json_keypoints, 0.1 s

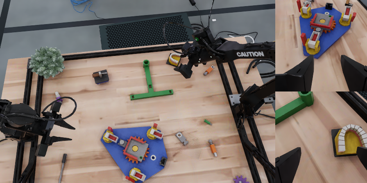R 247 -223 64, 31 56 -77, 84 -54 -5, 75. L -56 238 161, -20 -78 -59, -97 24 1, 33. Camera -247 8 884, 41 -3 -91, -10 -99 -2
{"right": {"points": [209.4, -290.2, 155.7, 206.9, -197.3, 66.1, 286.9, -248.4, 61.3]}, "left": {"points": [-32.4, 331.2, 232.8, -81.6, 244.0, 161.6, -30.6, 231.3, 161.3]}}

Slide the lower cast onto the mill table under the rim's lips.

{"right": {"points": [224.8, -317.2, 146.6, 231.3, -222.8, 59.1, 309.8, -274.3, 59.8]}, "left": {"points": [-32.4, 331.0, 233.1, -81.7, 244.1, 161.7, -30.5, 231.3, 161.4]}}
